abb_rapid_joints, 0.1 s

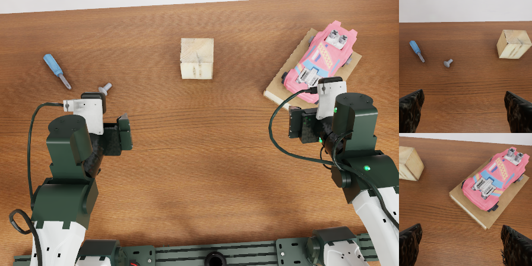R joints 3 55 42 -27 0 0, 303 -227 203, 76 4 -64, 6 -100 1, 90. L joints -4 50 40 -26 -1 0, 296 229 222, 82 -4 -58, -5 -100 0, 93. Camera 16 28 886, 33 -1 -94, -5 -100 -1
T_ROB_R: MoveAbsJ [3.1,55.3,41.6,-27.2,-0.2,-0.3], vmax, fine, tool0;
T_ROB_R: g_MoveTo 89.5;
T_ROB_L: MoveAbsJ [-4.1,49.7,40.3,-26.3,-0.8,-0.4], vmax, fine, tool0;
T_ROB_L: g_MoveTo 92.7;

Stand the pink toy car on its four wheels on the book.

T_ROB_R: MoveAbsJ [4.0,50.6,40.9,-27.4,-0.4,-0.1], vmax, fine, tool0;
T_ROB_R: g_MoveTo 90.3;
T_ROB_L: g_MoveTo 93.2;
